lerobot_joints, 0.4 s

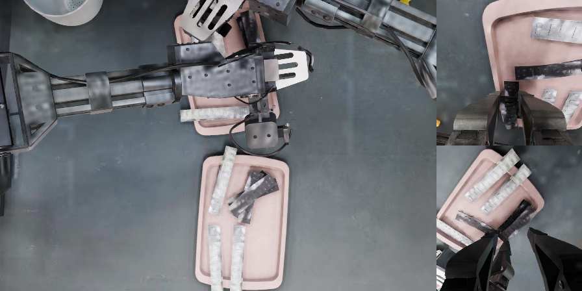R joints -25 37 -33 -1 85 8, 228 0 111, 0 -1 -100, 83 -55 1, 35. L joints 13 38 -17 18 62 85, 171 -45 36, 28 -6 -96, -14 98 -11, 19. Camera -8 -11 854, 5 3 -100, 2 -100 -3
{"right_j1.pos": -25.4, "right_j2.pos": 36.8, "right_j3.pos": -32.6, "right_j4.pos": -0.7, "right_j5.pos": 85.2, "right_j6.pos": 7.6, "right_grip.pos": 56, "left_j1.pos": 12.9, "left_j2.pos": 37.7, "left_j3.pos": -16.7, "left_j4.pos": 17.8, "left_j5.pos": 62.3, "left_j6.pos": 85.3, "left_grip.pos": 31}

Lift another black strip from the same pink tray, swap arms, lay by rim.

{"right_j1.pos": -25.4, "right_j2.pos": 36.8, "right_j3.pos": -32.6, "right_j4.pos": -0.6, "right_j5.pos": 85.2, "right_j6.pos": 7.6, "right_grip.pos": 54, "left_j1.pos": 12.9, "left_j2.pos": 38.3, "left_j3.pos": -16.4, "left_j4.pos": 17.9, "left_j5.pos": 62.2, "left_j6.pos": 84.8, "left_grip.pos": 23}
